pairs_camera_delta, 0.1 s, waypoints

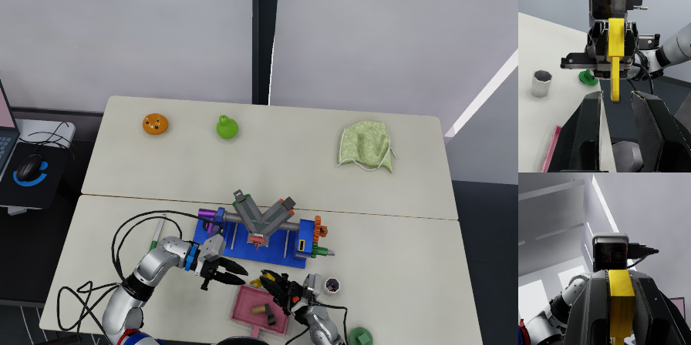R 12 227 832, -69 -64 -35, 20 -63 75, 12. L -37 236 853, 94 35 2, -22 63 -75, 19. Camera 1109, 0 -47 -88

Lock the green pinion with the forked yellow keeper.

R: position x=+0 y=+0 z=+0 rotation rx=+0.0 ry=-0.4 rz=+0.8 grip=-12 | L: position x=-1 y=+0 z=+2 rotation rx=+0.1 ry=-0.4 rz=+0.1 grip=+1
